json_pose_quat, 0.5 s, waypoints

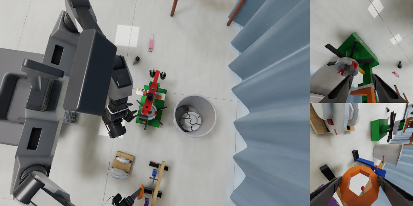R 326 -427 175, 54 56 -63, 23 63 75, 73. L 234 5 235, 41 36 -84, -72 69 -5, 39. Camera 365 -89 1080, -2 16 -99, 99 15 0
{"right": {"position": [0.326, -0.427, 0.175], "rotation": [0.216, 0.221, 0.876, 0.372], "gripper": 0.073}, "left": {"position": [0.234, 0.005, 0.235], "rotation": [0.269, -0.381, 0.880, 0.089], "gripper": 0.039}}

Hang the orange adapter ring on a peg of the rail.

{"right": {"position": [0.327, -0.426, 0.178], "rotation": [0.219, 0.217, 0.875, 0.374], "gripper": 0.033}, "left": {"position": [0.286, -0.016, 0.220], "rotation": [0.311, -0.278, 0.903, 0.107]}}
